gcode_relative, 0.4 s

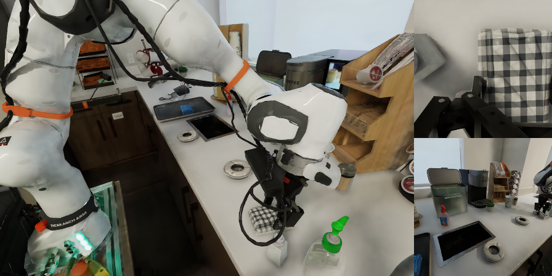R 479 -274 24, -23 9 -97, 30 95 2, 66. Camera 202 -547 484, 34 80 -49, 90 -43 -9

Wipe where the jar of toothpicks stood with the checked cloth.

G91 G1 X19.7 Y-17.4 Z3.8 A0.0 B0.0 C0.0 S27.0
